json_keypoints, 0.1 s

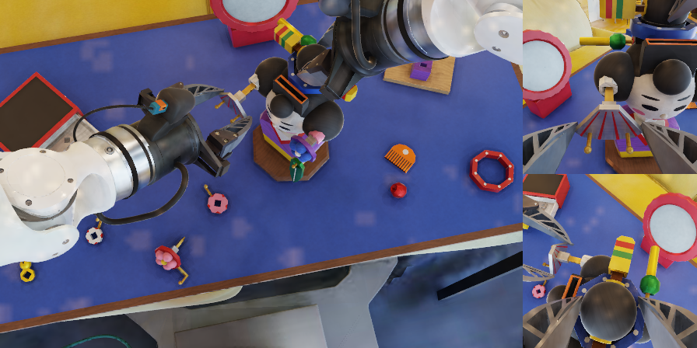R 427 -92 439, 36 44 -82, 78 -63 0, 45. L 416 22 367, 51 -73 -45, -81 -59 3, 53. Camera 78 31 1036, 34 -5 -94, -15 -99 0
{"right": {"points": [384.4, -145.7, 537.9, 402.0, -72.0, 439.4, 452.6, -112.6, 439.4]}, "left": {"points": [354.3, 109.7, 421.2, 386.5, 0.9, 367.7, 445.7, 43.9, 365.9]}}

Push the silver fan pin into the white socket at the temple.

{"right": {"points": [384.3, -145.5, 538.0, 419.4, -85.9, 439.4, 435.0, -98.4, 439.5]}, "left": {"points": [356.2, 108.8, 421.8, 405.2, 12.0, 368.0, 431.3, 31.0, 367.2]}}
